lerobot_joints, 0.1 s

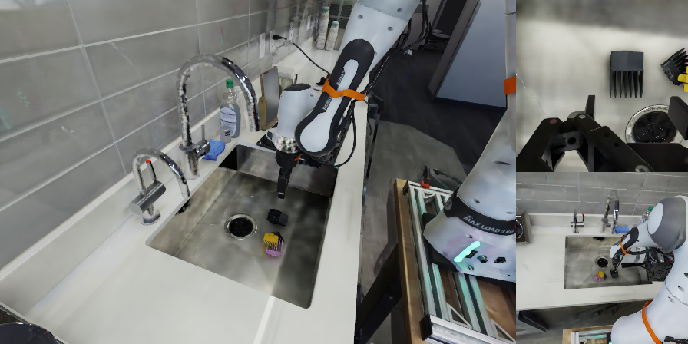R joints -16 28 6 -139 -7 166 -11, 466 -67 136, -2 2 -100, -12 99 2, 72. Camera 337 568 688, 26 -75 -60, -93 -37 5
{"j1.pos": -16.3, "j2.pos": 27.5, "j3.pos": 6.1, "j4.pos": -138.8, "j5.pos": -7.5, "j6.pos": 165.8, "j7.pos": -10.9, "grip.pos": 82}

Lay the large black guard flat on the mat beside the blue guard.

{"j1.pos": -12.8, "j2.pos": 27.6, "j3.pos": 3.7, "j4.pos": -140.3, "j5.pos": -8.8, "j6.pos": 167.5, "j7.pos": -7.8, "grip.pos": 81}
